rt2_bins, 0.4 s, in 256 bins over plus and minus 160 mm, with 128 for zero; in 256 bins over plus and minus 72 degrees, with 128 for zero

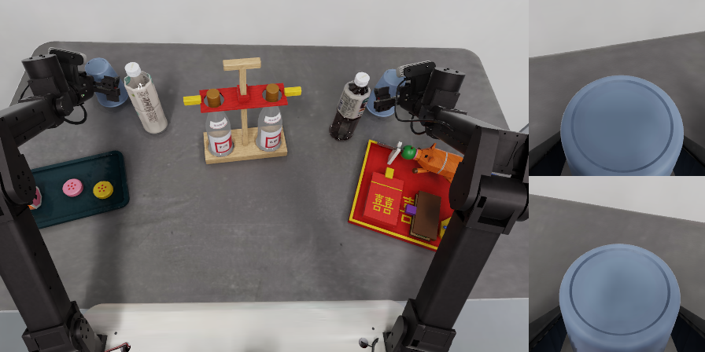R 601 -364 88, 83 23 -51, 27 -96 0, 68. L 619 372 91, 84 -20 -50, -23 -97 0, 69. Camera -2 -12 747, 46 -3 -89, -1 -100 3

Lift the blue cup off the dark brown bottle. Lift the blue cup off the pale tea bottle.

0 128 128 128 128 128 128 179 128 127 127 128 128 127 176
